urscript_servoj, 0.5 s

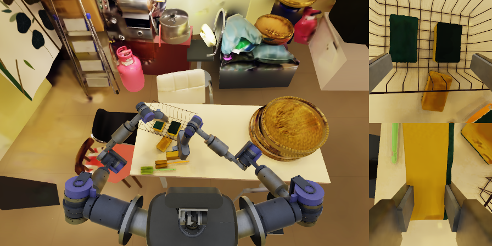R joints 151 -97 -129 -64 42 104 -39, 401 72 117, 0 21 -98, 98 18 4, 27. L joints 39 78 -56 -82 -36 95 -36, 617 197 165, 27 -25 -93, -28 -94 17, 90. Camera -126 22 1391, 51 1 -86, 1 -100 0
servoj([2.6337, -1.6865, -2.2458, -1.1248, 0.7281, 1.8126, -0.6867]) # right
rq_move(179) # right
servoj([0.6844, 1.3629, -0.9752, -1.4268, -0.6302, 1.6601, -0.6267]) # left
rq_move(1) # left

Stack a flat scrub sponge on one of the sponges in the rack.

servoj([2.5780, -1.4196, -2.1825, -1.3645, 0.9600, 1.6520, -1.3146]) # right
rq_move(210) # right
servoj([0.8436, 1.4638, -1.1458, -1.7411, -0.6862, 1.6862, -0.8753]) # left
rq_move(0) # left
